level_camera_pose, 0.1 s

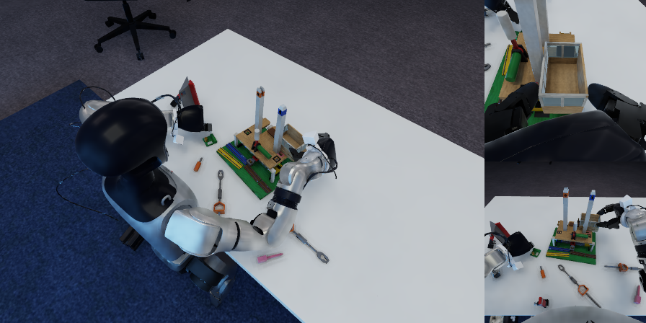R 167 665 538, -51 51 69, 79 -5 62, 53, tips -15 51 131, -17 114 128, -49 43 59. L -151 769 703, 9 82 56, 98 2 -18, 0, tips 4 79 122, 5 85 127, 46 40 57. Camera 794, 0 81 58, 100 0 0
R542666385449551569579495562053t500500500i500500500m500500500 L462692426509582556598502482000t500500500i500500500m500500500

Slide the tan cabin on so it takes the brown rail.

R542666385449551569579495562009 L473690427512581558599492491000
